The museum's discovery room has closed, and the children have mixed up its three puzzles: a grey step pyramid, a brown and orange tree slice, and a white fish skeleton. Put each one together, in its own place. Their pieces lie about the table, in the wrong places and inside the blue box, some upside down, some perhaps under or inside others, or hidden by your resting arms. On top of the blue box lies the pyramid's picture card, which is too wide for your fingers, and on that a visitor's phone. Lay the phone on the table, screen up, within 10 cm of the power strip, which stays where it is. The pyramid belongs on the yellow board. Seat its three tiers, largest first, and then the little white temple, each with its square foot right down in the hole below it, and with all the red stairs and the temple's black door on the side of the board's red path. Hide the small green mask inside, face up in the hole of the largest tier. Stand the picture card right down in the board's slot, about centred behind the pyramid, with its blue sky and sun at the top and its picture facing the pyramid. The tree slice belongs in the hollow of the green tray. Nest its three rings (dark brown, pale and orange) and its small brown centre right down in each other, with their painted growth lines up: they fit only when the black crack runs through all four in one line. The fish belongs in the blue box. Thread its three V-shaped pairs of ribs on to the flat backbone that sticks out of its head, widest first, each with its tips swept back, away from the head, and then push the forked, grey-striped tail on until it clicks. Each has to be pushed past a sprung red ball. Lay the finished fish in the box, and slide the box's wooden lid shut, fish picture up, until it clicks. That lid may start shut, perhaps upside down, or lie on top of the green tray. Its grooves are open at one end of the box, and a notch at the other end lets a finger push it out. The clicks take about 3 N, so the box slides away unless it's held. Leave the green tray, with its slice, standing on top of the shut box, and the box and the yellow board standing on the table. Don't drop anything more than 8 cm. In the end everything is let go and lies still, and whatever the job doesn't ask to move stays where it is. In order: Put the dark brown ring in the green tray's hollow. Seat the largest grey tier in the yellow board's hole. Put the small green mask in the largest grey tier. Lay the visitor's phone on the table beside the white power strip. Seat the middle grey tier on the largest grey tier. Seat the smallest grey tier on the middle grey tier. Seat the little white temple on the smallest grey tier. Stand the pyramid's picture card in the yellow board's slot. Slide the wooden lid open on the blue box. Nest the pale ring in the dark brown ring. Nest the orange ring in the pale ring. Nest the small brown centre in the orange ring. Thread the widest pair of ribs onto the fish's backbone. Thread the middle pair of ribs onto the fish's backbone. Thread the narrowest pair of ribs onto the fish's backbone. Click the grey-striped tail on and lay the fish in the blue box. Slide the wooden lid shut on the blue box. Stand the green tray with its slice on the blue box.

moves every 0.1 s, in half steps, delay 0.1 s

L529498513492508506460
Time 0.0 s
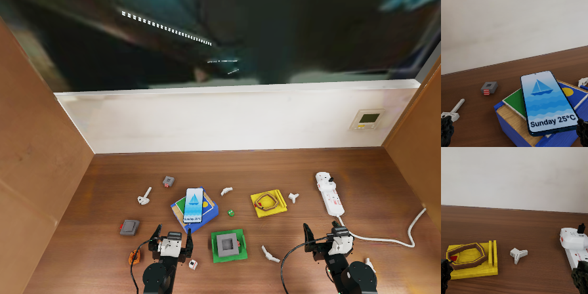C548 R576678320494507600600496506088 L455679321504509600597522494088

L555496524487514513460
L553490524487514515460
L547472526491510516473
L553464532493510516485
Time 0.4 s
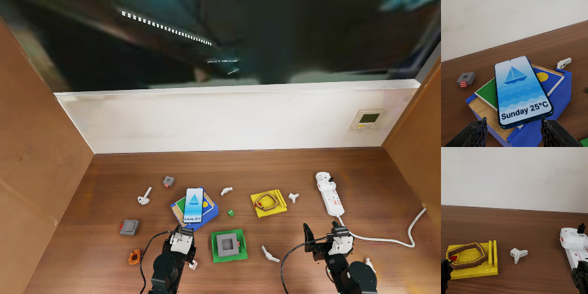C548 R576678320494507600600496506088 L464685324514522597595525480030

L549468530495510512500
L551474532493510512500
L560474537491512512500
L556470536494512510500
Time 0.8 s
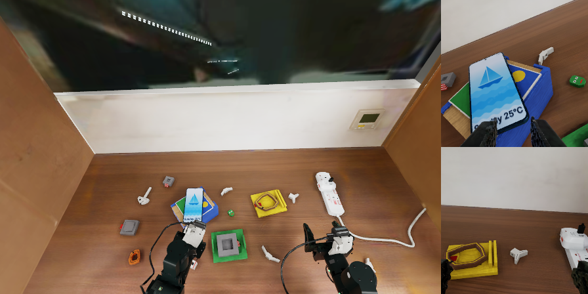C548 R576678320494507600600496506088 L474688328520535591590530469022

L559474531494514510500
L567480529490516510500
L569478529490518508500
L572482533488518511500
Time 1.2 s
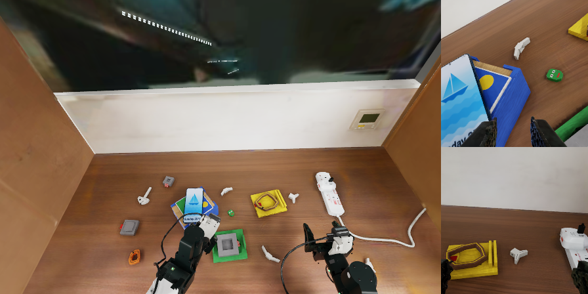C548 R576678320494507600600496506088 L484691331526548584584532456022

L578484537484522511500
L570480533488520509500
L574478533490522506500
L584482532486524509500
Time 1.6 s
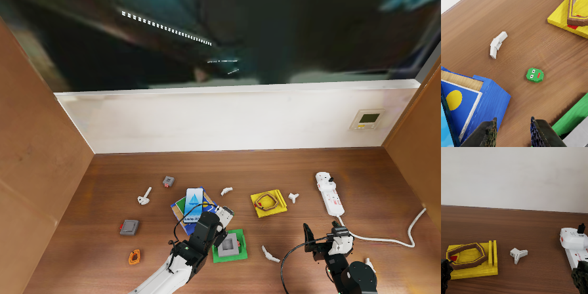C548 R576678320494507600600496506088 L493694335528561574577532445022

L575482531490522506500
L580482532488524505500
L584486532484526507500
L577484531488524505500
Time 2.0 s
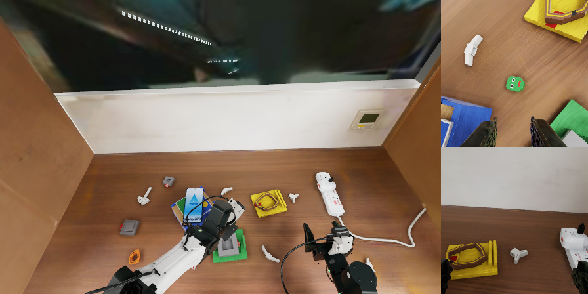C548 R576678320494507600600496506088 L503697339530572563569529434022

L583486530490524504500
L587490530486526507500
L579488528488522505500
L581490530488524503500
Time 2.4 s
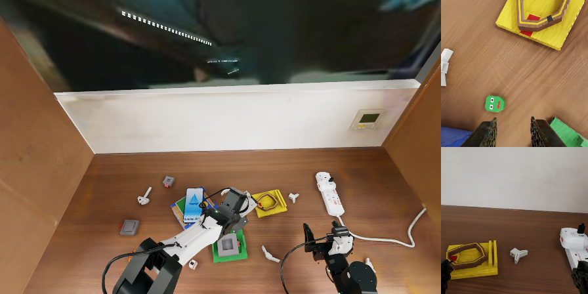C548 R576678320494507600600496506088 L513700343530581550560524424022

L588492532484526505500
L581490528488524503500
L583494526486524503500
L587498526482526505500
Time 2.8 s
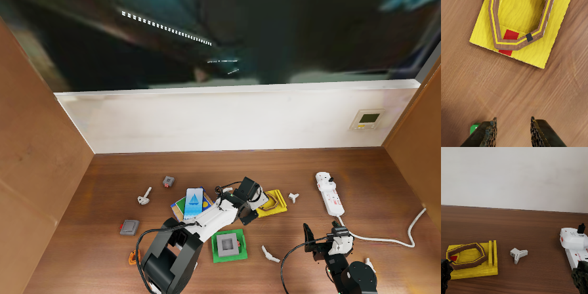C548 R576678320494507600600496506088 L522703347529588538552519417022

L581494528488524503500
L583502526488524503500
L581502524486524503500
L579502526488524501500
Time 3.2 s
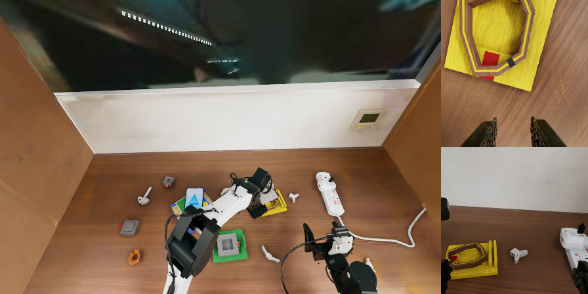C548 R576678320494507600600496506088 L532706350525594522542510410022

L569506519488522501500
L561506515490520500500
L557504513494518498500
L548504510494516496500
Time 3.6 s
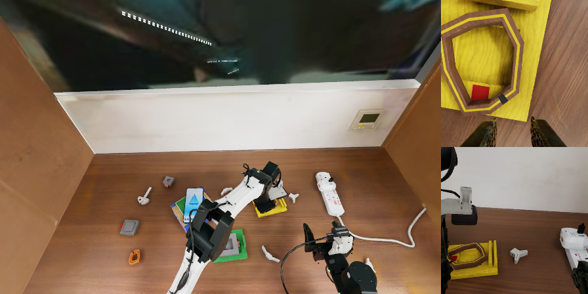C548 R576678320494507600600496506088 L540710353522597511534502406022

L542502508496514496500
L538500508496512496500
L536498504498512496500
L528498509502508494500
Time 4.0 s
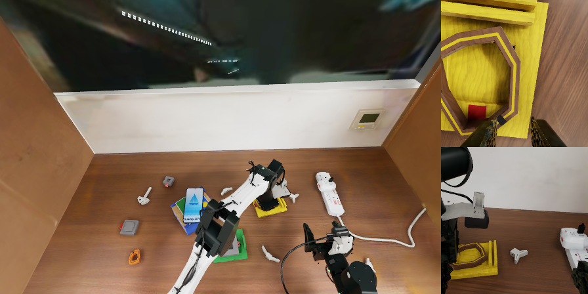C548 R576678320494507600600496506088 L543712355521598505530499405022

L518496509506504494500
L515494511506500494500
L510496508506500496500
L506498502
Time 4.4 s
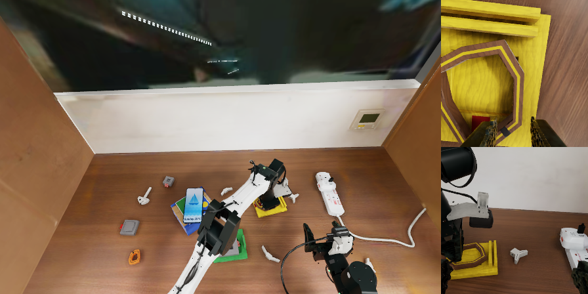C548 R576678320494507600600496506088 L545713356522597506529500404022

L504498500
L506492500
L506490502
L506490502
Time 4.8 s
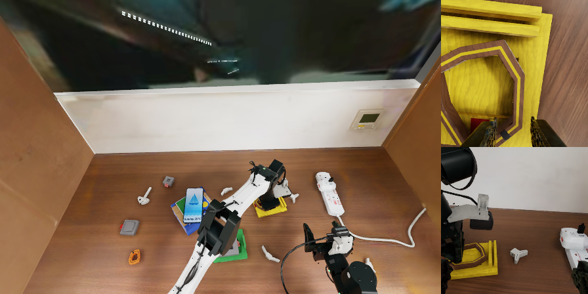C548 R576678320494507600600496506088 L545714356522597506529500404022

L506490502
L504490500
L504490500
L504490500
L504492500
L502492500
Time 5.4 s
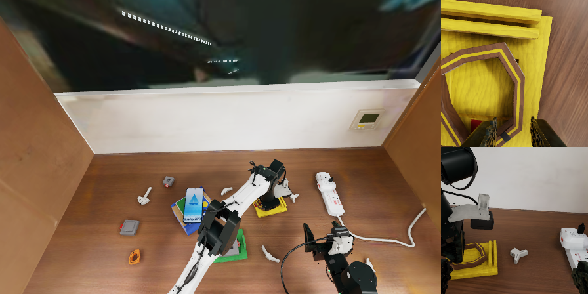C548 R576678320494507600600496506088 L546713356523597507529500404022

L502492502
L500492502
L500492502
L500492502
L500492502
L500492502
L500492502
L500492502
L500494502
L500494500
hold
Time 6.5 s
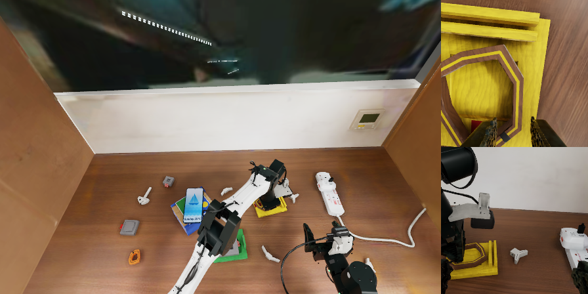C548 R576678320494507600600496506088 L546713356523597507529500404022

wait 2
L500504500
hold
L500510500
L500516500
L500522500
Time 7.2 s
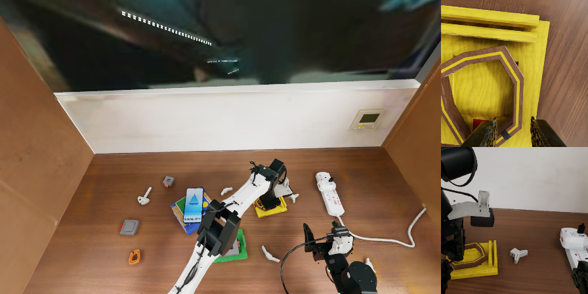C548 R576678320494507600600496506088 L546712357524597508529501404022

L498522496
L496522496
L498524496496500502500
L498524496
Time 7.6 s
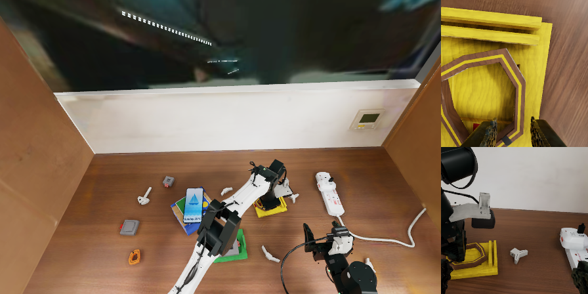C548 R576678320494507600600496506088 L547713357524597508529501404022

L498524496
L498524496
L498524496
L496524496
L496524496
L496520496
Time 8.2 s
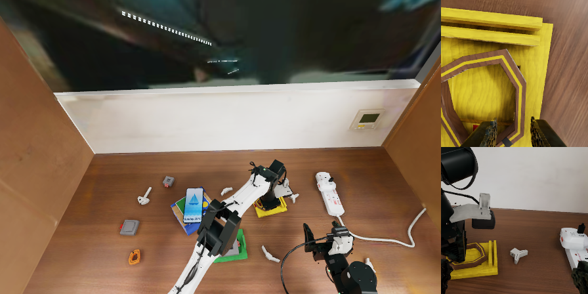C548 R576678320494507600600496506088 L547714357524597508529501404022

L498516498
L498516498
L498516498
L498516498
L498516498
L498512498
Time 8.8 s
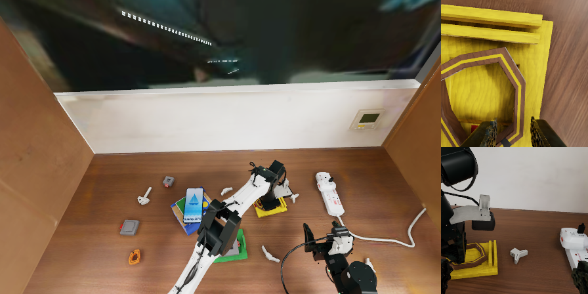C548 R576678320494507600600496506088 L546714357524597508529501404022

L500508500
hold
hold
L500496502
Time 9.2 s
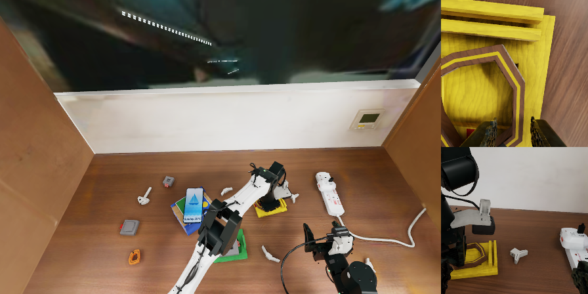C548 R576678320494507600600496506088 L546716356523597507529500404022

L500494502
L500496502
L500496502
L500496502
L502496502
L502494502
L502496500
L502496502
L500496502
L502496502
L502504500
L502510502
L502516500
L498524496
L496526492
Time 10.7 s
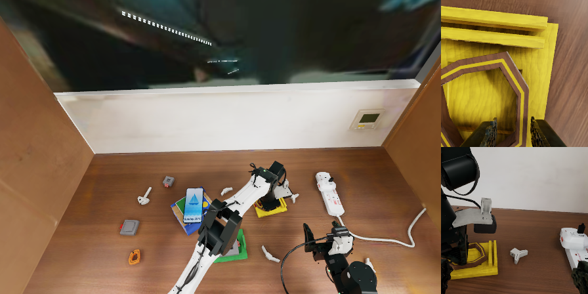C548 R576678320494507600600496506088 L547716358524597509529501404022

L494528490
L496528492
L496526492
L496524490
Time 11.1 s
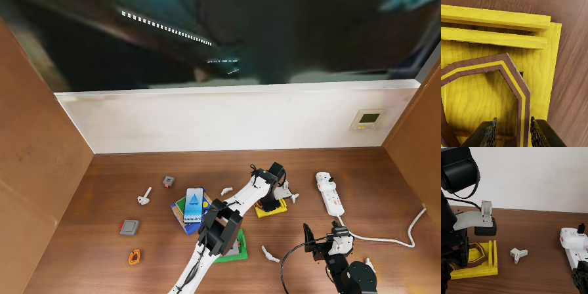C548 R576678320494507600600496506088 L547718358524597509529501404022

L496526490
L496524490494500502500
L496524490
L496524490
L496522490494500504500
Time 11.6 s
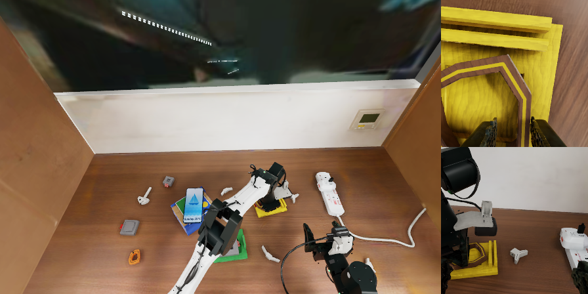C548 R576678320494507600600496506088 L547718358525597509529502404022

L496518490
L498510492
L498502494
L498502494
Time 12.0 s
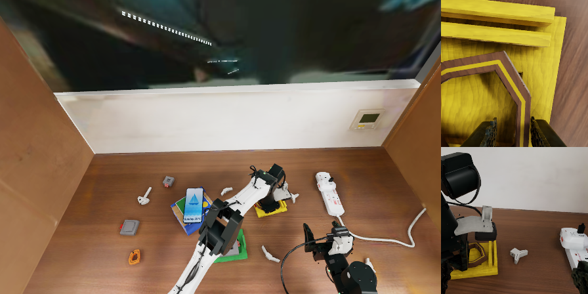C548 R576678320494507600600496506088 L547720357524597508529500404022

L492492506500498500500
L487482517502496498500
L485466517
L485450515
L487438519504496498500
L495428528510496494500
L505440524510498494500
L505456512508500496500
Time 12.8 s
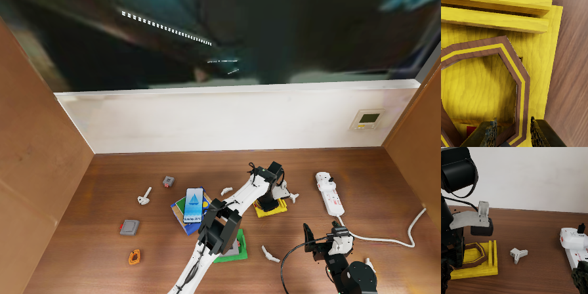C548 R576678320494507600600496506088 L545717357521598505530498405022

L508464508508500496500
L510470502506502496500
L508472502506502496500
L506470504506502496500
L506470504506502496500
L506470504506502496500
L506472504506500496500
L506470504506500496500
L506472504
L506472504
L506472504
L504474504
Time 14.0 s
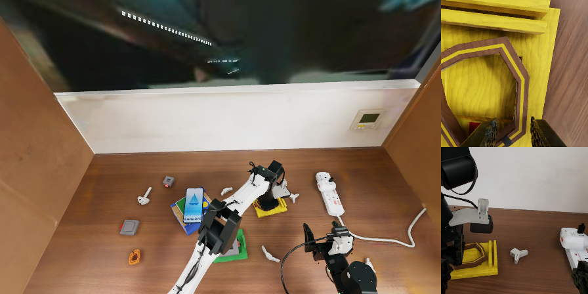C548 R576678320494507600600496506088 L545716357522597505530499405022

L504478504
L504488502
hold
hold
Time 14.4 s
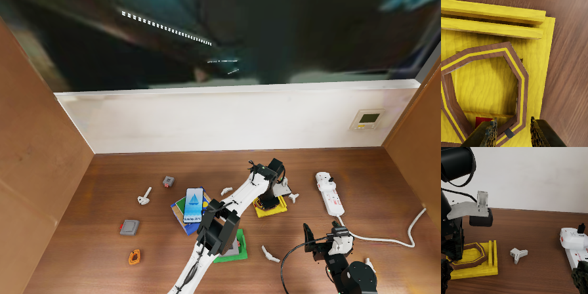C548 R576678320494507600600496506088 L545712357523597507530500404022

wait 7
L498512500498500502500
L496522496
L496530498
L494542492494500504500
L489548486490502508500
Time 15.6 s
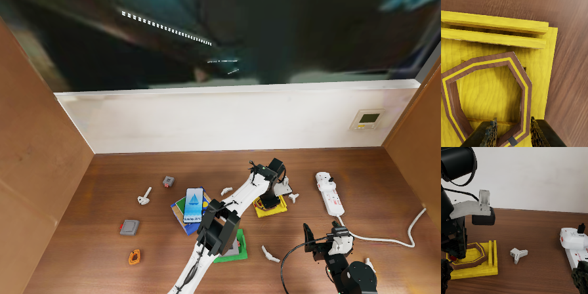C548 R576678320494507600600496506088 L547713358525596509529502404022

L489550486490502508500
L489550486490502508500
L492538490492500506500
L494528494494500504500
L494528494494500504500
L494528494494500504500
L494528494494500504500
L494528494494500504500
L496528494494500504500
L496528494494500504500
L496524494494500504500
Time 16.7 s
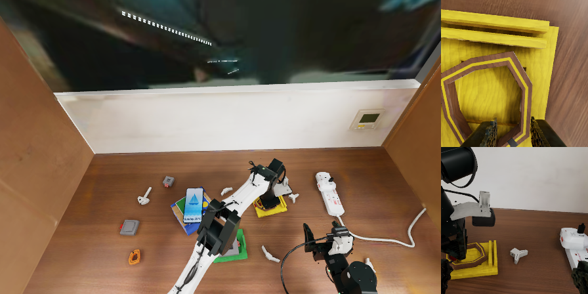C548 R576678320494507600600496506088 L547714358525596509529501404022

L496516496
L498504498
hold
hold
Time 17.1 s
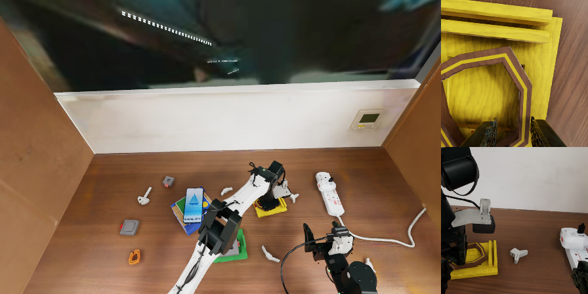C548 R576678320494507600600496506088 L546717357523597507529500404022

L502496502
L502496502
L502496502
hold
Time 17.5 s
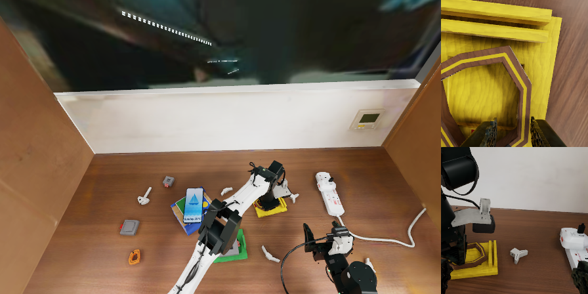C548 R576678320494507600600496506088 L546716357523597507529500404022

hold
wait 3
L502508498
L502516498
L502522496
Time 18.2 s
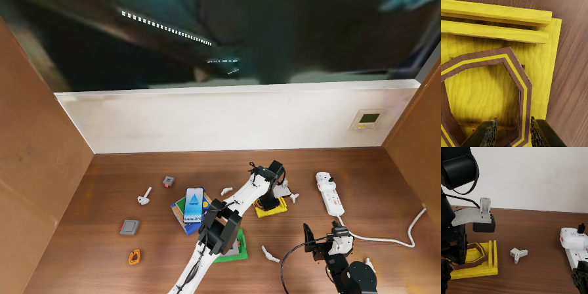C548 R576678320494507600600496506088 L546716358523597507529500404022

L502528494
L499534486496502502500
L501536484496504504500
L497532484496502504500
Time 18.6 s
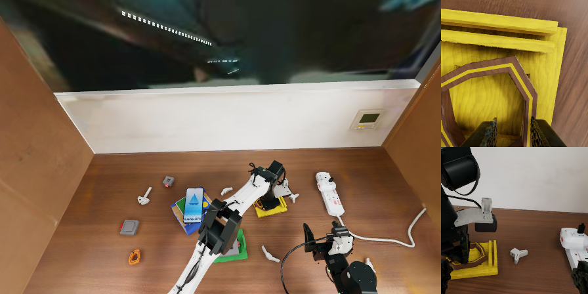C548 R576678320494507600600496506088 L547717359525596509529501404022

L495532486496502504500
L493532484494502504500
L491532482494502506500
L493532482494502506500
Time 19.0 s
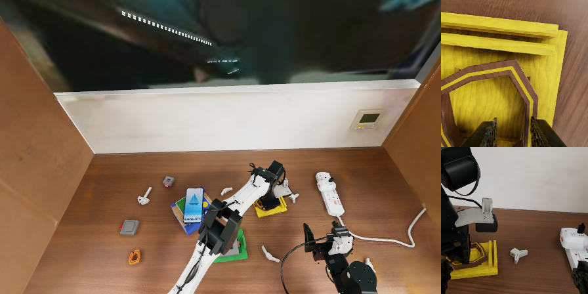C548 R576678320494507600600496506088 L548717359526596509529502404022

L493532482494502506500
L491532484494502506500
L491532482494502506500
L493532484494502506500
L491532484494502506500
L495520486496502504500
L498510490
L498492498500500502500
L500470508504500500500
L500468506504500502512
L502470504504500504512
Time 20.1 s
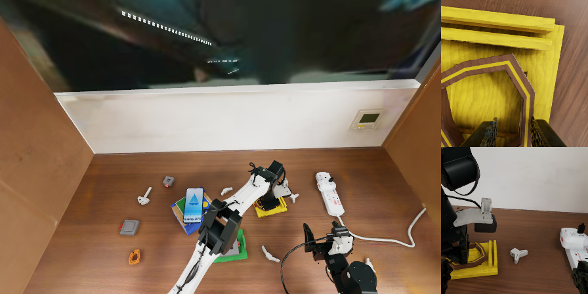C548 R576678320494507600600496506088 L547716358525597508529501404025

L500476500504500506506
L500484498504500508500
L500492496502500506500
L500496496502500506500
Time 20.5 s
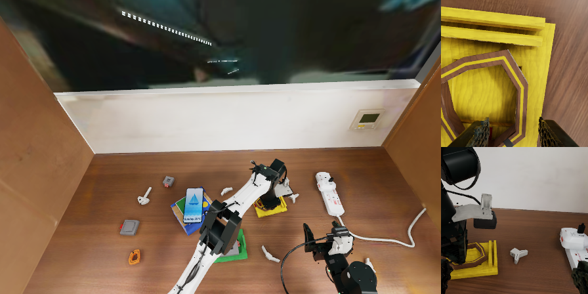C548 R576678320494507600600496506088 L547714357522597506529500404033

L498500496500500506500
L500500496
L502494500
L502492502
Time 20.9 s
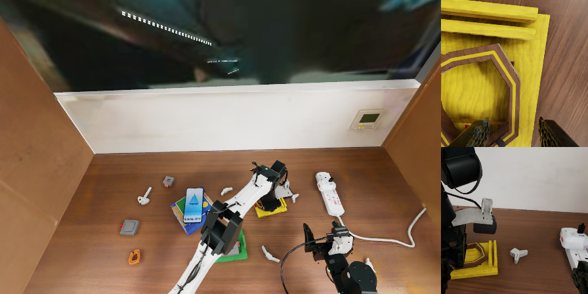C548 R576678320494507600600496506088 L546715356520598504528498404033

L500492504
L500490504
L500492504
L500492504
L500492504
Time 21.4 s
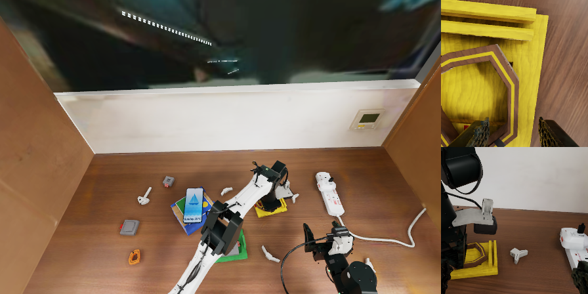C548 R576678320494507600600496506088 L546715355520598505528499404033

L500490504
L500490504
L502492502
L502492502
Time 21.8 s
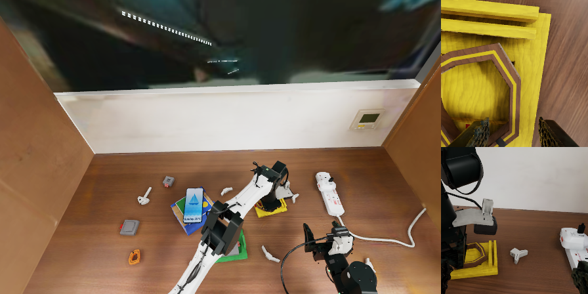C548 R576678320494507600600496506088 L546715356519598505528500404033

L502492502
L502492502
L502492502
L502492502
L502492502
L502492502
L502492502
L502492502
L502492502
L502492502
L500494502
L500496500
hold
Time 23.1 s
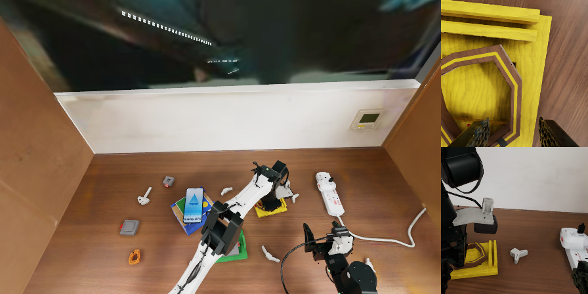C548 R576678320494508600600496506088 L546715356519598506529500404033

hold
L498506498498500500500
L496516494496500502500
L496528496
L496538496
L494546492
L487548487494500506500
L489544486494500506500
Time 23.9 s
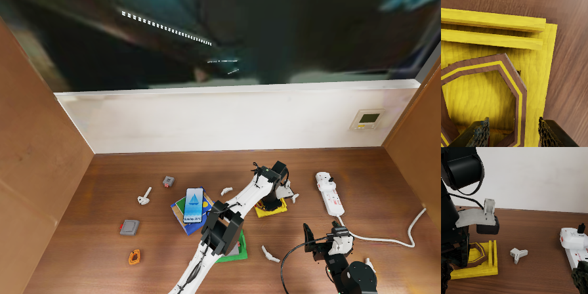C548 R576678320494508600600496506088 L547716357520598508529502404033

L487538487492500506500
L494518492496500504500
L498508494498500502500
L496508494
L498510494
L496510494
L496510494
L496510494
L496510494
L496510494
L496510494
L496508494
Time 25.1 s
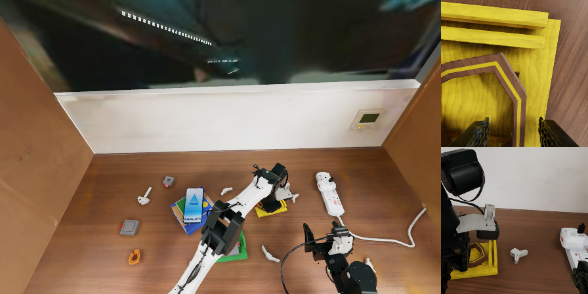C548 R576678320494508600600496506088 L547719357520598507528501404033

L498506496
hold
hold
hold
L500500500500500500467
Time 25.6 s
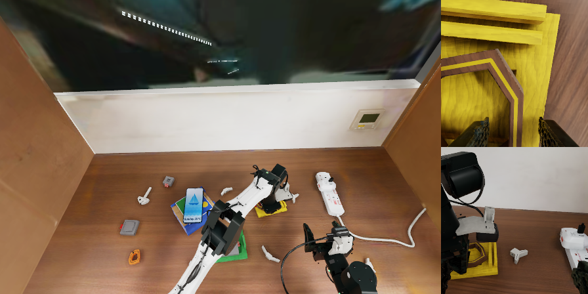C548 R576678320494508600600496506088 L547720356519598506528501404033

L500500500500500500467
L500500500500500500490
L500502500498500500493
L500502500498500500493
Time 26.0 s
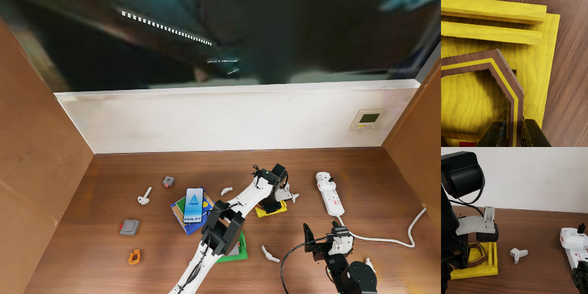C548 R576678320494508600600496506088 L547720356519598506529501404008

L500500500500500500493
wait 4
L504472506504500496493
L506442510508500492493
L511420514512500489493
L511408514514500489493
L511406514514500489493
L506414508510500492493
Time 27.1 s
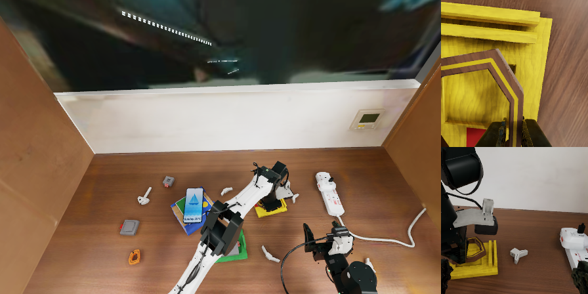C548 R576678320494508600600496506088 L547714356520598507529501404008

L504422506508500492493
L489440513506482494493
L473450519504466494493
L459452514502452494493
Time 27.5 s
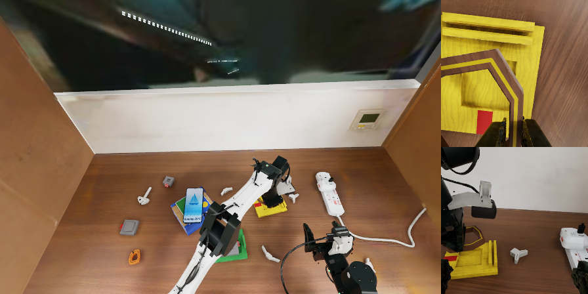C548 R576678320494508600600496506088 L547707356521597509530502405008

L450458508500444496493
L442466507500440496493
L440470509500438496493
L436476507498436498493
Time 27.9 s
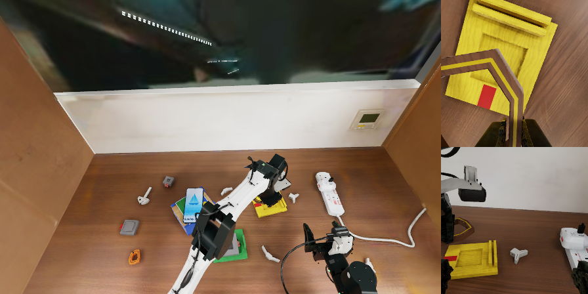C548 R576678320494508600600496506088 L542701355520597514553501415008

L438478507498438498493
L438480509500438496493
L436480507500438496493
R498496500500498498500 L434480507500438496493
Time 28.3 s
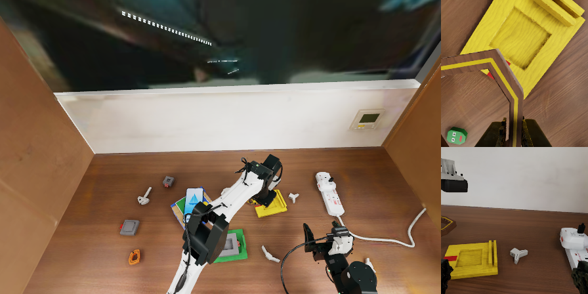C548 R576678320494508600600496506088 L534698354516597518575500434008

R494492500 L436482507500438498493
R470498499493486488500 L434484503500438500493
R450504500487476481500 L430488497498438500493
R438504499483468475500 L428490495498438500493
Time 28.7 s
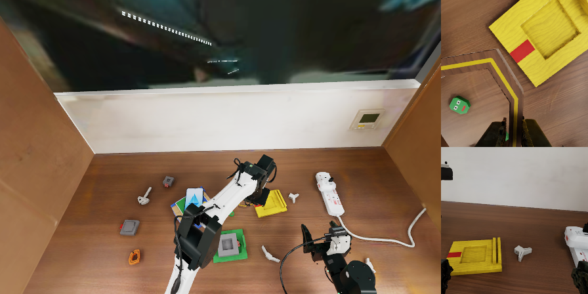C548 R573679320489511599599495511088 L526696352511597520590499457008

R436500499485466473500 L428488499498438500493
R434500501487466473500 L430488499500438500493
R432502501487464473500 L430490499500438500493
R432502501487464473500 L430490497500438502493
